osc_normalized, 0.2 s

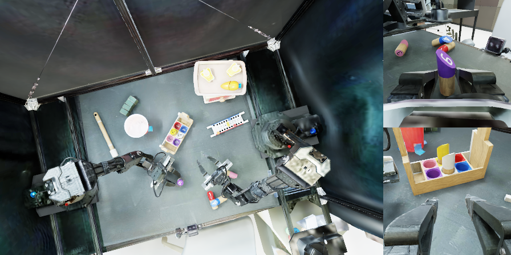R -18 -113 104, 82 47 -31, 50 -87 0, 29. L -97 2 49, -71 -67 -23, -69 72 2, 23. Camera 41 -83 1002, 9 -3 -100, -25 -97 0

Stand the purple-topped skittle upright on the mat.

[0.000, 0.000, 0.000, 0.000, 0.000, 0.000, 0.04, -0.001, 0.004, 0.002, 0.004, -0.003, -0.002, 0.99]
